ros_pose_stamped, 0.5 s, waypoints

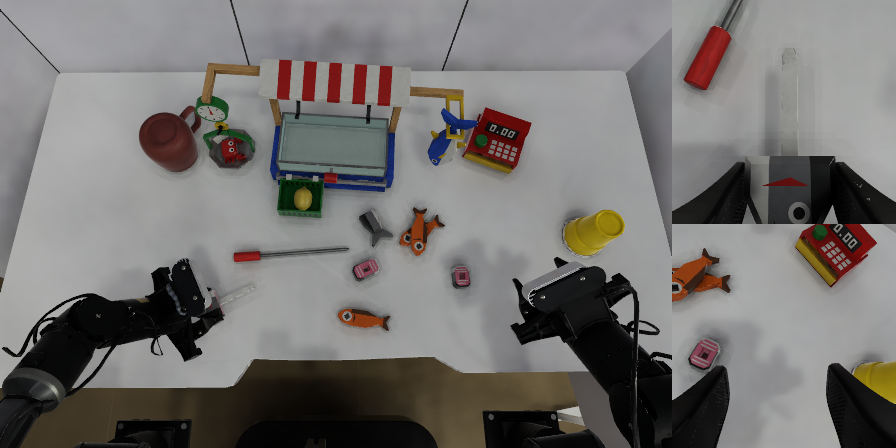R 238 -284 170, 71 8 -70, 40 -87 31, 54. L 222 208 41, 22 -43 -88, -90 -43 -1, 46. Camera 127 2 757, 31 -1 -95, -2 -100 0
right_pose: {position: {x: 0.2378, y: -0.2839, z: 0.1700}, orientation: {x: 0.887, y: 0.251, z: 0.381, w: 0.064}}
right_gripper: {position: 0.0542}
left_pose: {position: {x: 0.2215, y: 0.2076, z: 0.0409}, orientation: {x: 0.819, y: -0.517, z: 0.215, w: 0.127}}
left_gripper: {position: 0.0458}

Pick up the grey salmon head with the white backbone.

right_pose: {position: {x: 0.2377, y: -0.2840, z: 0.1699}, orientation: {x: 0.888, y: 0.251, z: 0.381, w: 0.064}}
right_gripper: {position: 0.0540}
left_pose: {position: {x: 0.2117, y: 0.1743, z: 0.0820}, orientation: {x: 0.832, y: -0.435, z: 0.337, w: 0.059}}
left_gripper: {position: 0.0353}
